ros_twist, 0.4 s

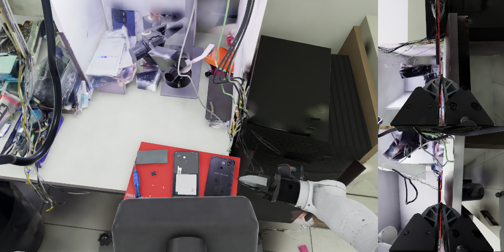R 350 -162 31, 27 96 -1, 0 -1 -100, 2. L 272 57 27, 92 -38 -1, -1 1 -100, 2. Camera -3 1 872, 53 -3 -85, -2 -100 2

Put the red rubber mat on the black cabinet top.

right_twist: {linear: {x: -0.012, y: -0.009, z: 0.019}, angular: {x: 0.01, y: 0.00, z: -0.05}}
right_gripper: {position: 0.000}
left_twist: {linear: {x: 0.001, y: -0.008, z: 0.016}, angular: {x: -0.01, y: 0.00, z: -0.06}}
left_gripper: {position: 0.000}
